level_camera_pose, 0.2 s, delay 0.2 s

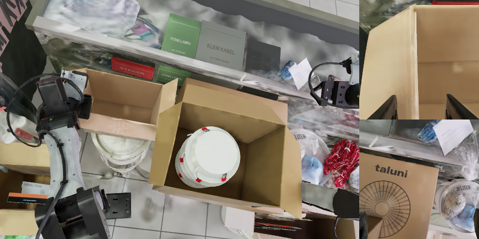R 550 589 314, -1 88 48, 100 -2 4, 98. L -179 783 328, 4 75 66, 99 4 -11, 44. Camera 892, 17 93 32, 98 -18 0
R637647328499588548600498504098 L455696332504575566599504489044

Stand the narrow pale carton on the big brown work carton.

L454701339501573568600506492000
